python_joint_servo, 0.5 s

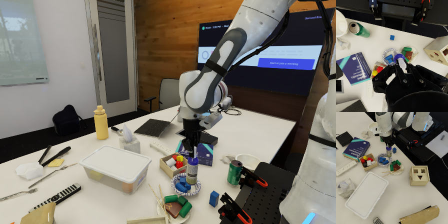R joints 5 5 -3 -150 0 148 -6, 399 10 239, -13 0 -99, -9 100 1, 24. Camera 92 549 642, 61 -72 -34, -76 -65 3
arm.servo_j([0.081, 0.084, -0.051, -2.619, 0.003, 2.587, -0.102])
arm.gripper.move(0.024)

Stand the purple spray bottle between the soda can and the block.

arm.servo_j([-0.023, -0.045, -0.154, -2.805, -0.046, 2.664, -0.189])
arm.gripper.move(0.000)
